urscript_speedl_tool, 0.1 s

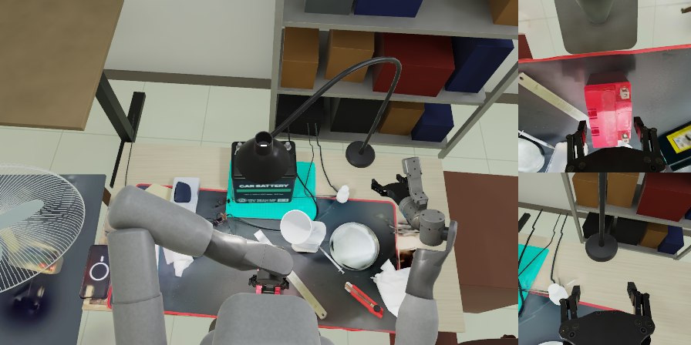R 398 1107 516, -15 59 79, 98 -1 20, 72. L 35 1150 207, 0 100 0, -100 0 10, 71. Camera 1251, 1 90 44, 100 -1 0

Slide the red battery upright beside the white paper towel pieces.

speedl(in_tool([0.000, 0.000, 0.000, 0.00, 0.00, 0.00]), a=5) # right
rq_move(0) # right
speedl(in_tool([-0.001, 0.003, 0.029, 0.00, 0.00, 0.00]), a=5) # left
rq_move(0) # left
